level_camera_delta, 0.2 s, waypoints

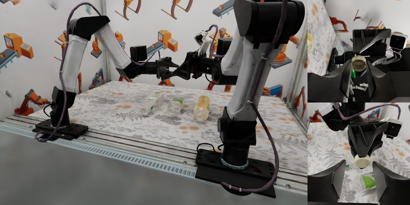R 106 148 791, -78 -6 63, 63 -9 77, 55. L 95 153 814, 94 -7 -32, -8 -100 -4, 29. Camera 358, 0 34 94, 100 0 0

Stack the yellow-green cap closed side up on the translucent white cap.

R497481507509500499500 L497483497505505494495
